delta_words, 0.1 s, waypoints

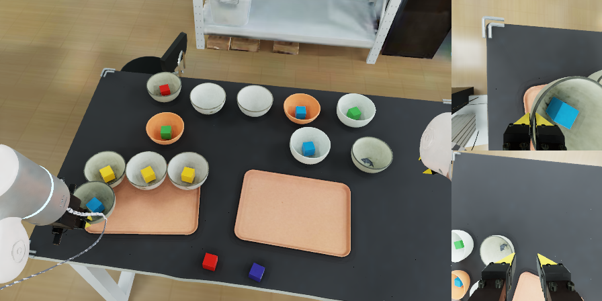R 486 762 501, -3 97 25, 13 26 -96, 25. L -342 854 394, 3 97 24, 13 -24 96, 8. Camera 940, 0 82 58, 100 0 0

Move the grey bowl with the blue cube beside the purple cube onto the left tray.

R right 0 tipaway 0 close 1 L down 29 near 3 tipnear 1 close 8
